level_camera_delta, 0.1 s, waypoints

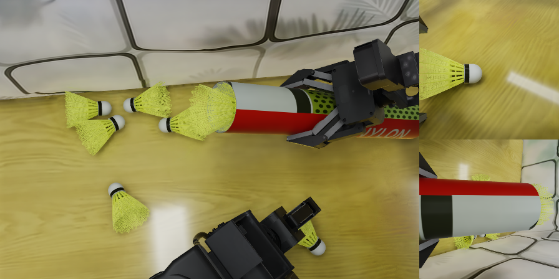R 115 663 253, -84 54 -7, -13 -8 99, 66. L 128 800 118, 43 83 35, -67 55 -49, 89. Camera 844, 0 95 31, 100 0 0

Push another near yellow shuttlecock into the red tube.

R500500500500500500459 L502506502500499501499
